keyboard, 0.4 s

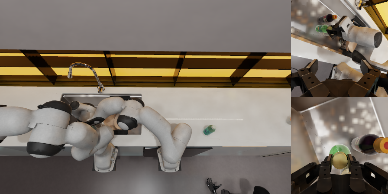R -537 1209 445, -19 98 7, 34 0 94, 30. L -679 849 292, 56 79 27, 70 -62 35, 85. Camera 1195, 2 87 49, 100 -2 0

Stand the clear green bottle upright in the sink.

R> d1 f9 x30
